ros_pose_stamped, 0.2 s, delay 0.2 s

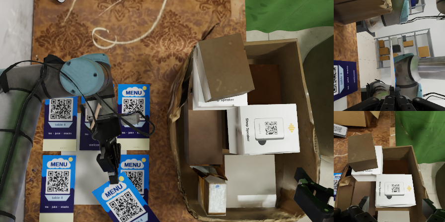R 379 -282 429, 49 1 -87, -3 -100 -2, 88. L 328 116 174, -97 -14 -21, -22 12 97, 2. Camera 444 1 859, 9 -4 -99, 0 -100 4
right_pose: {position: {x: 0.3786, y: -0.2816, z: 0.4287}, orientation: {x: -0.968, y: 0.016, z: -0.251, w: 0.008}}
right_gripper: {position: 0.0875}
left_pose: {position: {x: 0.3282, y: 0.1157, z: 0.1738}, orientation: {x: 0.547, y: -0.551, z: -0.376, w: 0.506}}
left_gripper: {position: 0.0021}

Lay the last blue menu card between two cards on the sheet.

right_gripper: {position: 0.0876}
left_pose: {position: {x: 0.3490, y: 0.1808, z: 0.1170}, orientation: {x: 0.496, y: -0.653, z: -0.499, w: 0.280}}
left_gripper: {position: 0.0000}
